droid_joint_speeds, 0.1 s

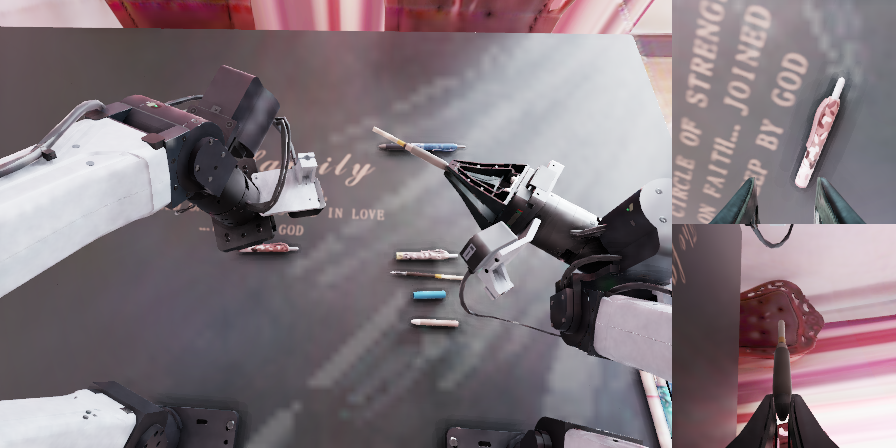R joints -9 85 16 68 -67 -82, 303 -123 176, 54 84 -1, 13 -7 99, 9. L joints -22 87 57 -49 -3 50, 276 130 80, 20 -3 -98, -93 -32 -17, 29. Camera 59 -11 557, 41 6 -91, 7 -100 -3

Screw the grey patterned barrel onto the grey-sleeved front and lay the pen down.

[0.00, 0.00, 0.00, 0.00, 0.00, 0.00, 1.00, 0.08, 0.23, 0.12, -0.15, 0.03, 0.49, 0.69]
